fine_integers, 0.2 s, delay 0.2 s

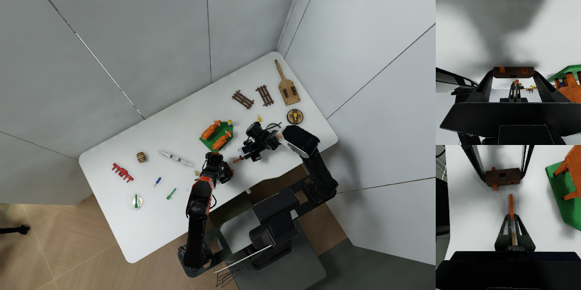R 299 -80 23, 0 65 -76, 100 -1 -1, 5. L 282 13 14, 3 -51 -86, 100 4 0, 75. Camera 119 148 1462, 20 -10 -98, -46 -89 0
29912,-7990,2327,-18220,-17903,-6683,549,28241,1293,1431,18757,19546,-5070,7451

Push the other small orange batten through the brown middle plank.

30626,-6720,1903,-18033,-18058,-6637,0,28241,1313,1446,18748,19552,-5052,3384
